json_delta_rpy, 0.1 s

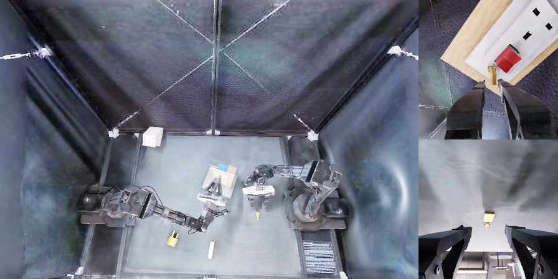R 0 -230 42, -62 -7 -78, 10 -99 0, 41. L 94 -20 199, 94 -33 0, 24 70 -67, 15. Camera -219 18 1251, 44 0 -90, 2 -100 1

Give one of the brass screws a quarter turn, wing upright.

{"left": {"position": {"x": -0.1, "y": 0.4, "z": 0.6}}}
